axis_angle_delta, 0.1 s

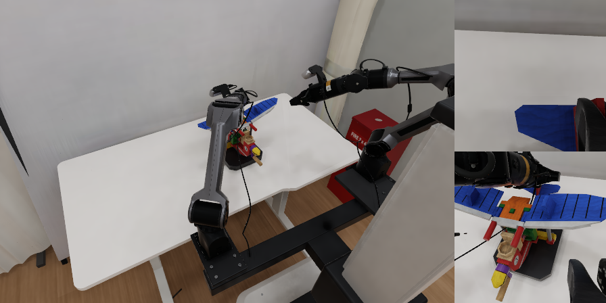R 265 -154 294, 68 42 -60, 39 -90 -19, 16. L 534 20 133, 70 4 -71, 7 -100 1, 5. Camera -392 449 840, 66 -33 -68, -45 -89 0

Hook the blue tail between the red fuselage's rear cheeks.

right position: 0.0 0.0 0.0; gripper: 1.5
left position: 0.4 0.1 -0.6; rotation: -0.02 1.00 0.02 2.2; gripper: 0.0
